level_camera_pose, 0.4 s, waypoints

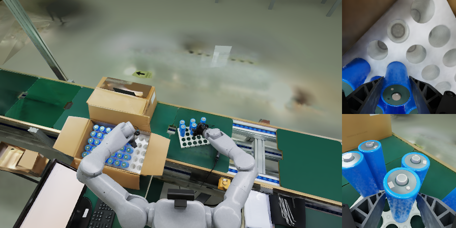R 176 1237 718, -47 59 66, 81 1 58, 39. L -286 1201 567, -5 99 16, 59 16 -79, 39. Camera 1354, 0 83 56, 100 0 0
R544809429453559566581501558039 L428800392495599516559516421039

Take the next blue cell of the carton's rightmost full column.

R544811430448560561576501565000 L428798392495598517559517421000
